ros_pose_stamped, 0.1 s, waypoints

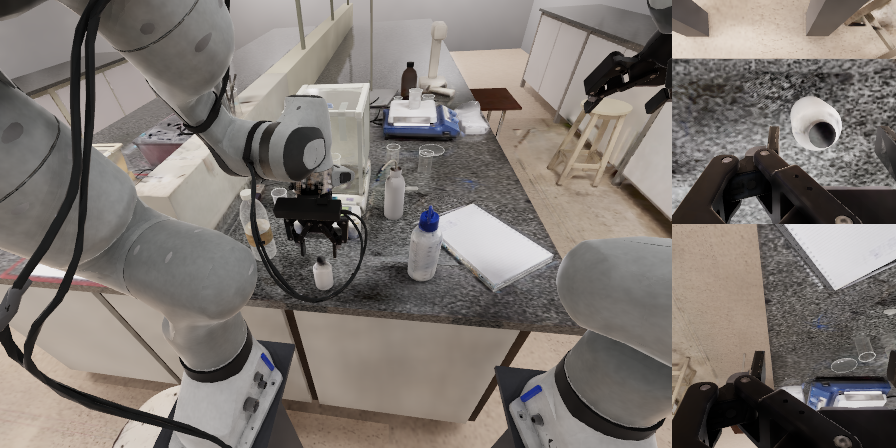R 353 -357 404, 49 1 -87, 3 100 3, 88. L 251 171 115, -18 0 -98, 0 100 0, 70. Camera -234 18 629, 75 16 -65, 15 -99 -7
right_pose: {position: {x: 0.3526, y: -0.3573, z: 0.4036}, orientation: {x: 0.016, y: 0.968, z: 0.010, w: 0.251}}
right_gripper: {position: 0.0876}
left_pose: {position: {x: 0.2514, y: 0.1706, z: 0.1147}, orientation: {x: 0.000, y: -0.996, z: -0.002, w: 0.089}}
left_gripper: {position: 0.0705}

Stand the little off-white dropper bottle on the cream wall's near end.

left_pose: {position: {x: 0.2511, y: 0.1689, z: 0.1074}, orientation: {x: 0.002, y: -0.996, z: 0.000, w: 0.088}}
left_gripper: {position: 0.0702}
